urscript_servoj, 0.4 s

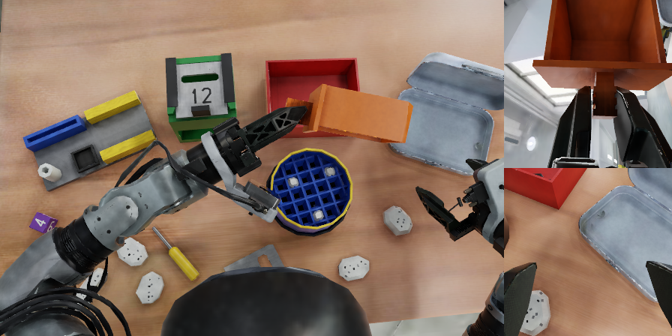R joints -7 -21 -42 -30 -15 51 82, 239 -270 92, 72 34 -60, 42 -91 -2, 82. L joints -51 52 -44 -21 44 -8 3, 291 -42 238, 43 -89 16, 31 -2 -95, 15. Camera 113 16 689, 25 -1 -97, -4 -100 0
servoj([-0.1183, -0.3720, -0.7294, -0.5189, -0.2638, 0.8821, 1.4305]) # right
rq_move(0) # right
servoj([-0.8836, 0.9088, -0.7648, -0.3718, 0.7599, -0.1446, 0.0520]) # left
rq_move(208) # left

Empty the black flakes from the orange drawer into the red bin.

servoj([-0.7691, 0.9653, -0.7050, -0.4237, 0.6209, -0.1944, 0.1492]) # left
rq_move(255) # left
